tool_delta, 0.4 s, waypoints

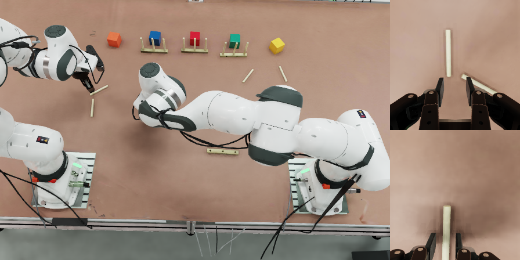R -138 1152 572, 0 100 0, -100 0 -6, 28. L -447 1095 686, 0 100 0, 56 0 -83, 35. Camera 1169, 1 91 40, 100 -2 0

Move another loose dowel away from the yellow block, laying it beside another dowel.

R496489447500500500501 L500500500500500500501
